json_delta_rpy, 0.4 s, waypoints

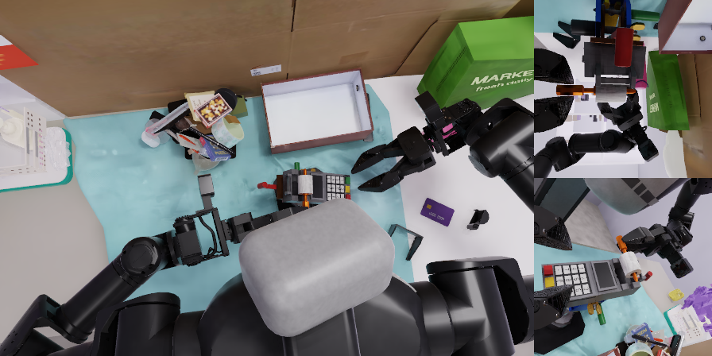R 251 -179 240, -30 87 -39, 86 7 -51, 44. L 193 -40 264, 17 -97 -18, -2 -18 98, 14. Camera 139 44 1116, 16 -2 -99, -12 -99 0

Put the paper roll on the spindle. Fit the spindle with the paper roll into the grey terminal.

{"right": {"position": {"x": 0.3, "y": -0.4, "z": 0.0}, "rotation": {"roll": 0.0, "pitch": 0.0, "yaw": -0.1}, "grip": 0.49}, "left": {"position": {"x": 2.0, "y": 3.4, "z": -7.5}, "rotation": {"roll": 2.5, "pitch": -0.1, "yaw": -0.7}, "grip": 0.00}}
